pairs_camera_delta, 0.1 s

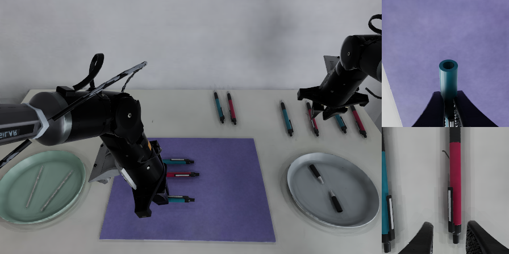R 313 -32 669, 2 48 88, 99 11 -8, 26. L -53 130 515, 26 70 67, 2 -69 72, 10. Camera 512, -1 -71 -70

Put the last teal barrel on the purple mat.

R: position x=+9 y=-6 z=+0 rotation rx=+1.4 ry=+1.0 rz=-1.4 grip=+1 | L: position x=-1 y=+0 z=+1 rotation rx=-0.5 ry=+0.0 rz=-0.3 grip=-10
